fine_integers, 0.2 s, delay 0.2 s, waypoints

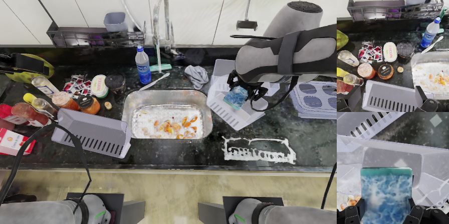R 446 -277 321, 1 3 -100, -65 -76 -3, 66. L 351 362 563, 51 1 -86, -3 -100 -2, 88. Camera 74 -3 863, 47 2 -88, 2 -100 -1
44600,-27698,32095,-29172,10842,-28,6643,35091,36163,56287,-30152,495,-8286,8840

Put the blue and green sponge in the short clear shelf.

46687,-29340,31488,-28768,12628,46,2660,35093,36162,56291,-30152,494,-8287,8840
